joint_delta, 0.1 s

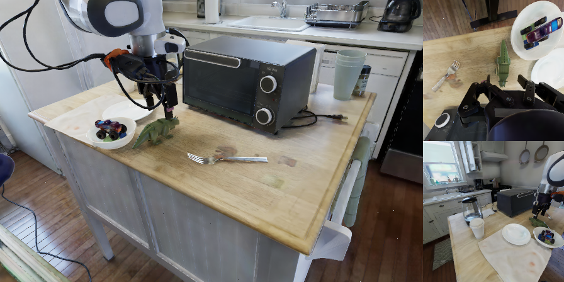R joints 14 13 -22 -137 9 149 -2, 497 -73 78, 1 1 -100, 22 98 1, 79. Camera 19 -552 412, 70 46 -55, 52 -85 -4

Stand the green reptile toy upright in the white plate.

R500516510484506528495501
